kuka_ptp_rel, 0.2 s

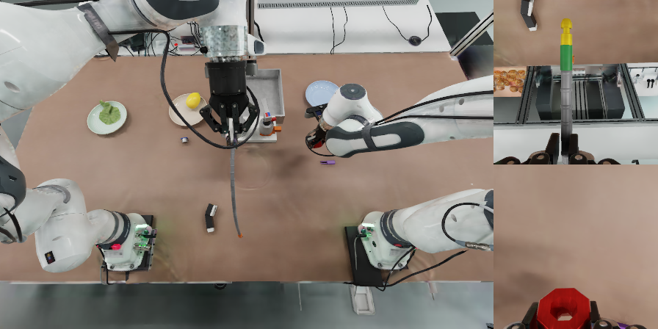R joints 21 -2 13 -151 -1 151 19, 351 -286 103, 0 -1 -100, 30 -95 1, 43. L joints -66 5 14 -86 -36 69 -57, 164 55 503, -66 -2 -75, -1 -100 3, 9. Camera -54 20 937, 35 1 -94, -1 -100 -1

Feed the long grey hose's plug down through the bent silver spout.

R: PTP_REL {A1 0.40, A2 -0.64, A3 1.14, A4 -1.82, A5 -3.10, A6 3.90, A7 4.31}
R: GRIP(2.9)
L: PTP_REL {A1 -0.01, A2 -0.08, A3 -0.01, A4 -0.04, A5 0.05, A6 0.00, A7 0.02}
L: GRIP(0.0)
